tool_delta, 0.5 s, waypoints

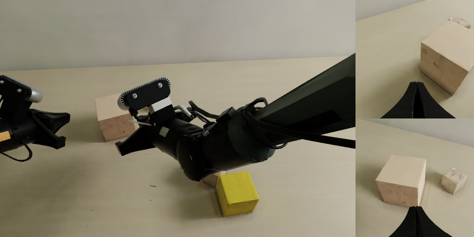R -81 368 334, -52 49 70, 81 3 58, 0. L -265 389 365, 38 51 77, 88 5 -47, 0. Camera 482, -1 73 68, 100 2 0

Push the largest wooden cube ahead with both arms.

R471472537502501493500 L479512532493502498500
